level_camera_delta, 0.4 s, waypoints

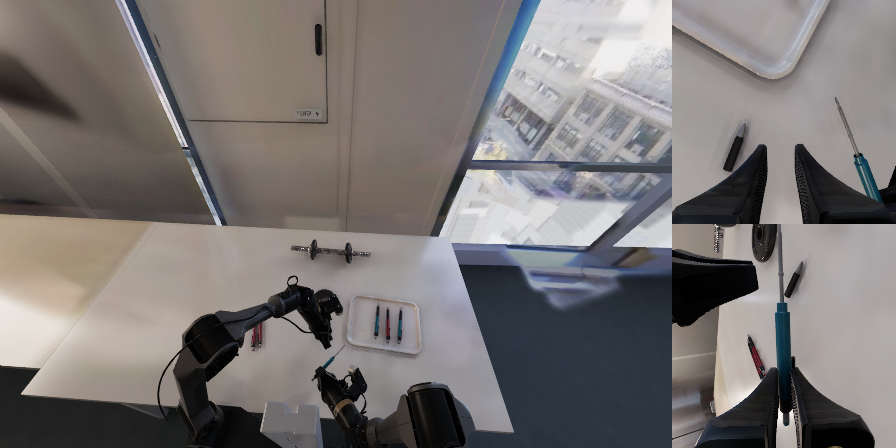R -36 871 235, -47 48 74, 35 87 -34, 9. L -20 864 346, 33 94 -11, 34 -23 -91, 21. Camera 952, 1 71 71, 100 -1 0

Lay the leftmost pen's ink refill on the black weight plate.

R500500500500500500491 L515456468472452487501
